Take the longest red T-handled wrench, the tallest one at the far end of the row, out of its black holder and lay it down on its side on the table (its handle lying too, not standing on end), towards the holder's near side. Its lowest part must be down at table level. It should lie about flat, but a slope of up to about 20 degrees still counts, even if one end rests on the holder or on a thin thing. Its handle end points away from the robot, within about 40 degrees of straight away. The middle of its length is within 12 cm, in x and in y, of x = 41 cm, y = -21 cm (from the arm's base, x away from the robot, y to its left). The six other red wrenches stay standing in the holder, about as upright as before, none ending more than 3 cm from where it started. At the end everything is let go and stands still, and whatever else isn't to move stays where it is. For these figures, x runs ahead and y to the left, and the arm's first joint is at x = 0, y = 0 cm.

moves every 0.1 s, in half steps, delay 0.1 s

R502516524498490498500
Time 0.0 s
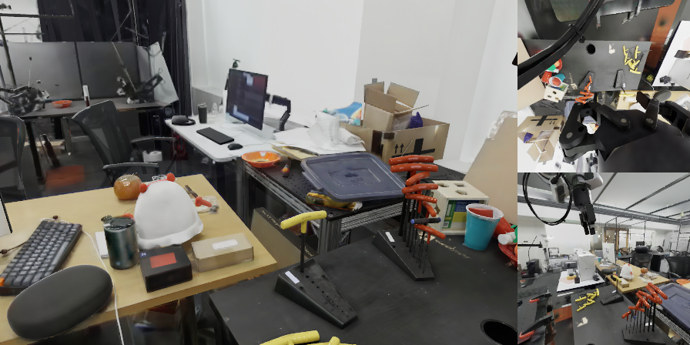C521 R611514399483598513414492450087e673435284

R502532550498480498500
R503546575496472496500
R500536566496478498500
R497538576496476498492
R493536582496472498492
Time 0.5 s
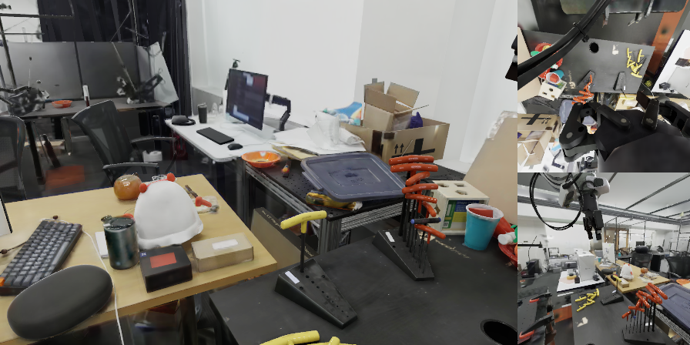C521 R613521406484598510420493441085e670433292

R494540590496466498494
R494528572496474498500
R493532578496474498500
R493536582496472498500
R494540592496468498500
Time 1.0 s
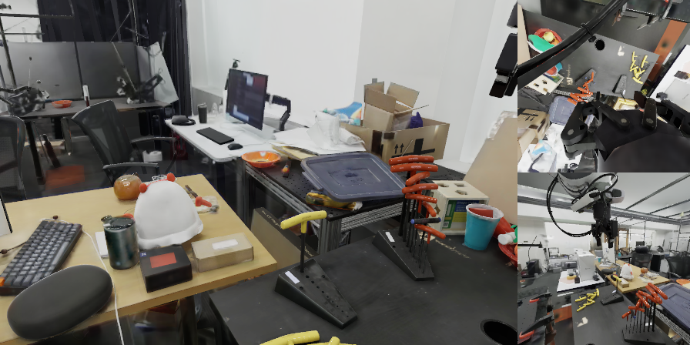C521 R613529417485599505431493428079e662432306

R495530574498476498500
R495534578498476498492
R495538582498472498492
R496542592496468498494
R495532574496476498500
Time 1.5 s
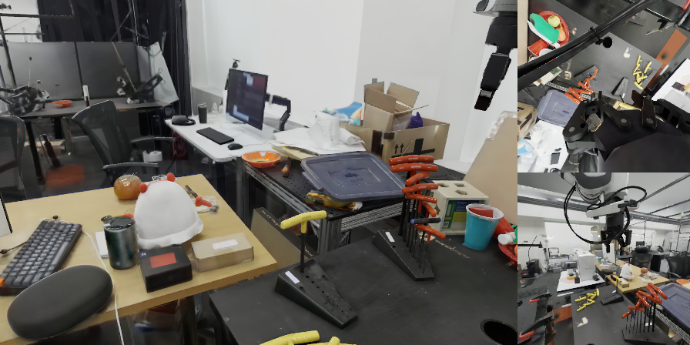C521 R613537431486599501445493417071e651434320

R497534578496474496500
R497536578494470495500
R500540586492466495500
R502530568494476497500
R503534575494476497492
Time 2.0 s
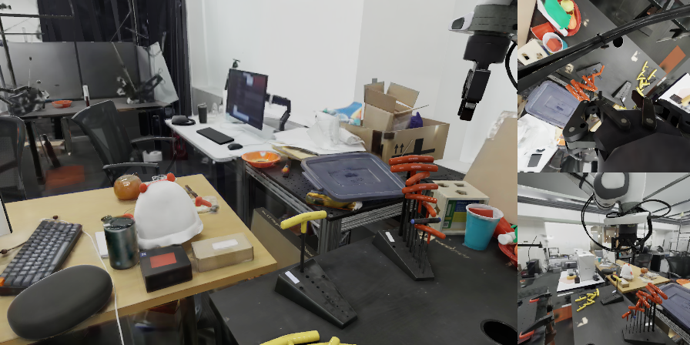C521 R613544442489599497458493410071e643438332

R503538579492472497492
R504542587492468497494
R502532570494476497500
R499536574494474497500
R495538576492470499500
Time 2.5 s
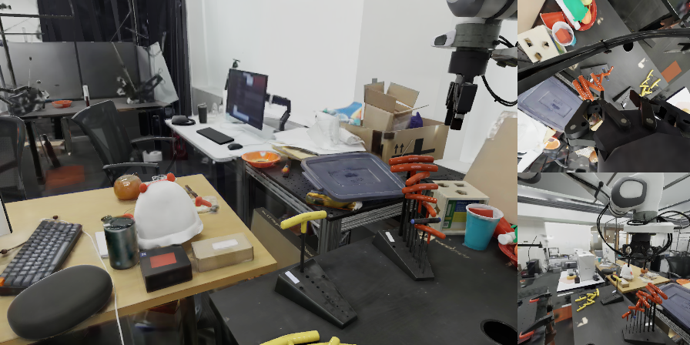C521 R615552453494600494472492404063e636447345

R494542586492468499500
R496532570494476501500
R497538576494474499492
R497540578494472499492
R495540584494470499494
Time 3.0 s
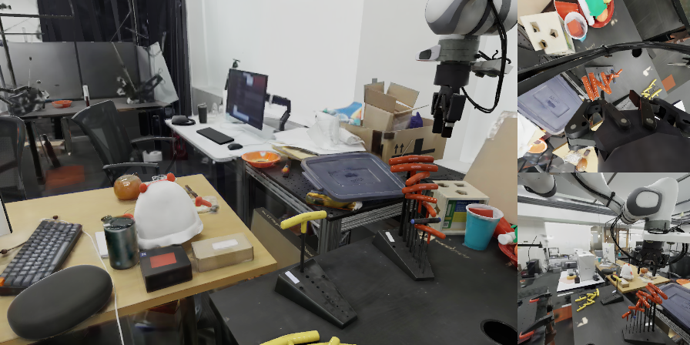C521 R615560466498600490489490401055e632459358

R496534572494476499500
R496532566494478499496
R497526558494480501500
R497522554496480502500
R498518548496482502500
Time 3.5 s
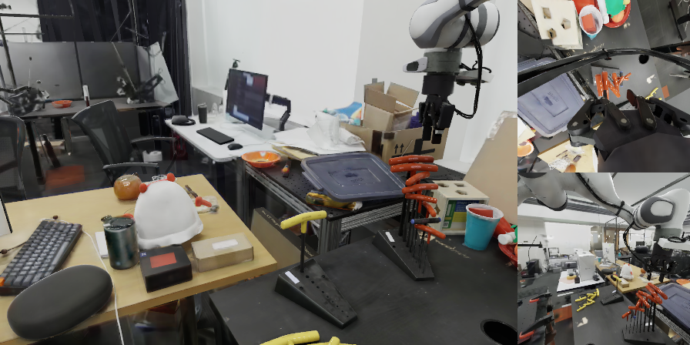C521 R615566475500599488500488401051e631470367

R498514542496484502500
R499510536496488500500
R499508532498488500500
R499508530498490500500
R502508526498490500500
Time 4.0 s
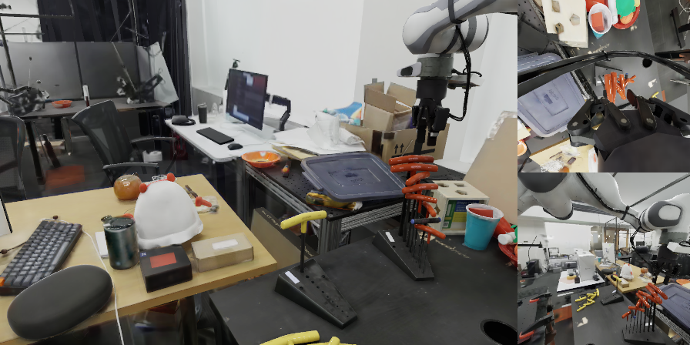C521 R615569480501599487507487401051e631479372

R502508526496490500500
R504504520498492500500
R505502516498494502500
R505498510
R503496506
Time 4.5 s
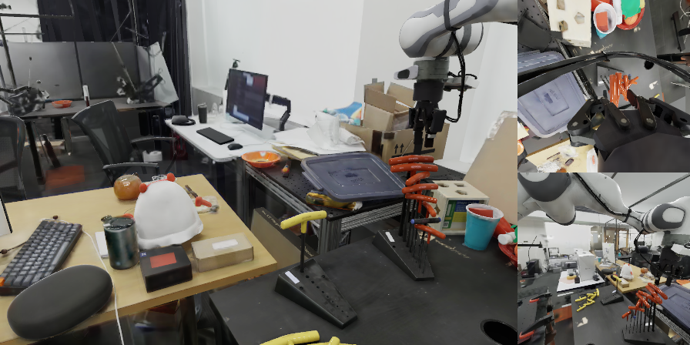C521 R615571482502599487509487401051e632484374

R501494506
R502494504
R502496504
R502496502
R502496502
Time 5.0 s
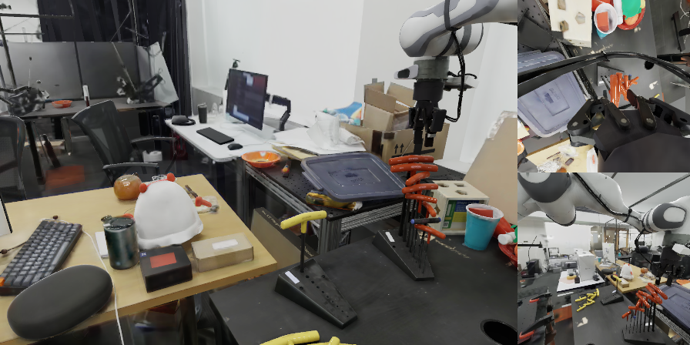C521 R615570483502599487509487401051e632485375

R502496502
R502496502
R502496502
R502496502
R504498504
R504500504
R502500502
R500502500
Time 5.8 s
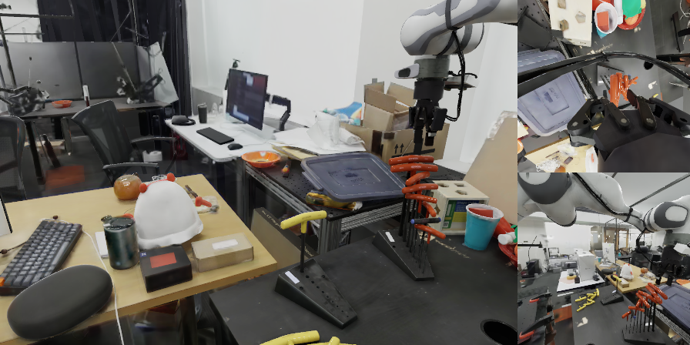C521 R615570483501599486510486402051e633486375

R500500500
hold
R500524496500496498495
R501550490500496498495
R501564488500496498490
R501570490502498498494
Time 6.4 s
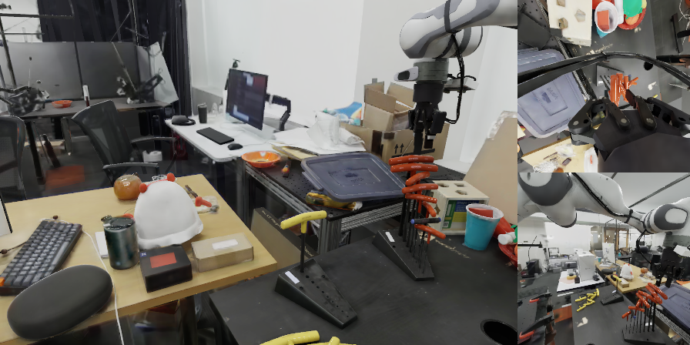C521 R615574482501599485512485402044e633487376

R503556492502498498492
R501540494
R500522496504500498494
R500514498
R500506498504500500465
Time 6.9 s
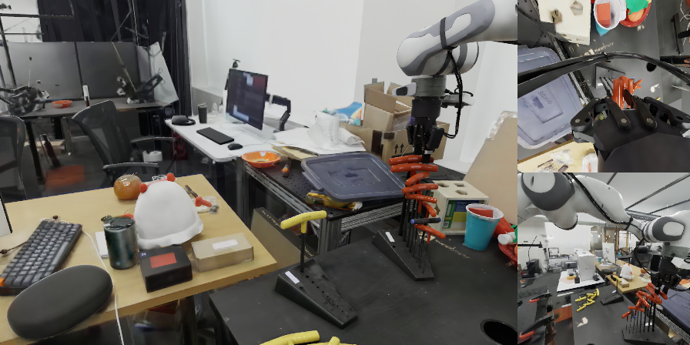C521 R616582482502599484512484402032e632489376

R500504496504500500467
R500506496504500500470
R501506494504500500479
R501506494502500500480
R501506494502500500480
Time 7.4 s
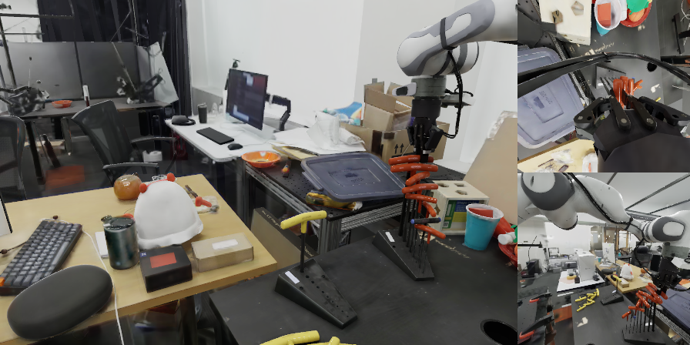C521 R616581482502599485512485402020e633487376

R501494494502500500480
R501484494
R501452494
R501420494
R501384494
R499360494
R501388494
R501426492
R503466492
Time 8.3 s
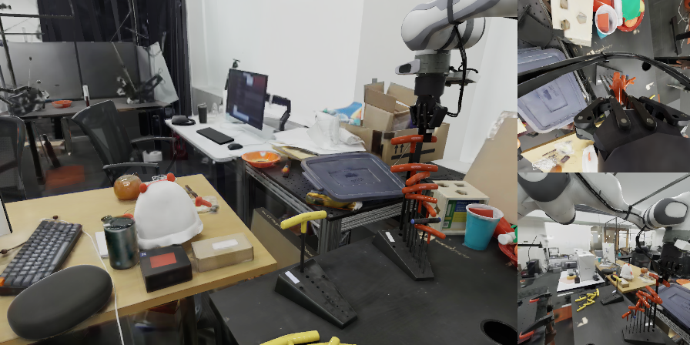C521 R615564482501599486513486402020e633483375

R503488492
R501492492
R501492492
R501490494
R501490494
R501490494
R501490494
R501490494
R501490494
R499490494
R499490494
R499490492
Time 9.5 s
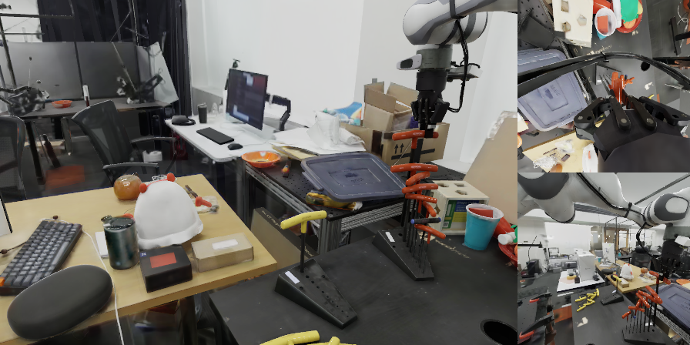C521 R616563482501599486513486402020e634482374

R499492492
R499494492
R499496492
R499496492
R468496493502518498490
R438496495502532500490
R440496495502528500490
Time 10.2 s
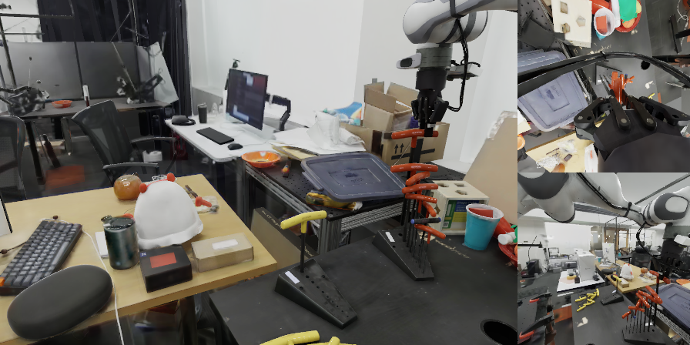C521 R612563481501599486505486401020e632482374

R424498497504532502490
R413498504504540502490
R431498508506532505490
R427500508506536505490
R421504503506542503490
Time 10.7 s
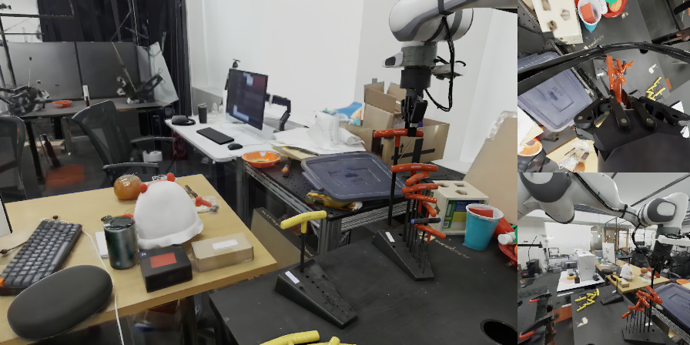C521 R600562479499599486484486402020e628482372

R420504491506548503490
R419504481506552501490
R431504458502554500490
R445500437500554498490
R463496418498554498490
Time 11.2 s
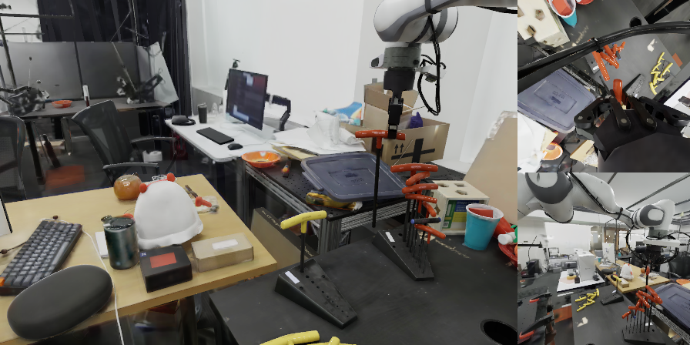C521 R587563474497599487457487411020e624478369

R474492405498554498490
R489492423498540500490
R495494417498540500490
R498496413500544498490
R500498432502538500490
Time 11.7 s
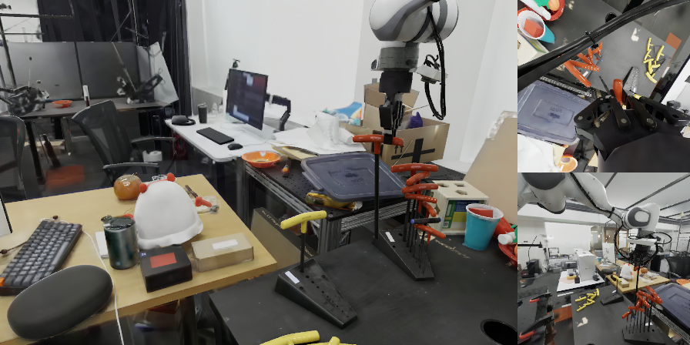C521 R583563458498599485433487427020e621465358

R501500424502540498490
R503502418504544496490
R506502434504536498490
R513504427506538497490
R519506421509542493490
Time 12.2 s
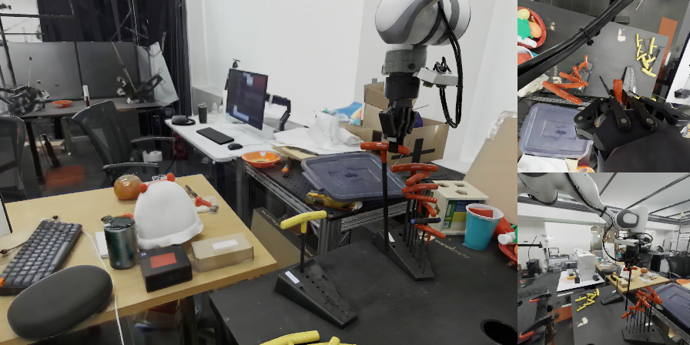C521 R582565445498599485418490444020e621456349

R522504438510534495490
R526506430511534491490
R533508425513538489490
R531504441513532491490
R532506433513534491490
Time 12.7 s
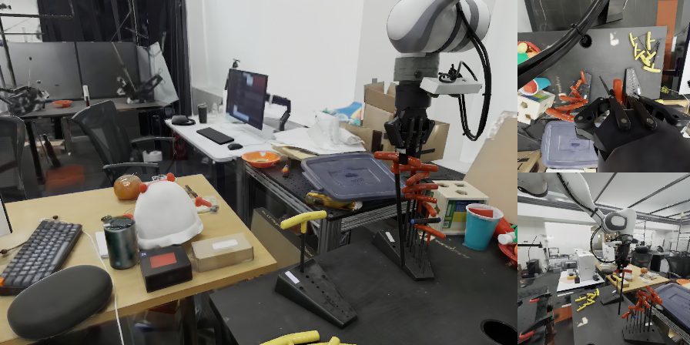C521 R585567433503599488408498461020e622449341

R534506429515538489490
R531504443513534491490
R530504434513536491490
R530506430515538491490
R527502444513532493490
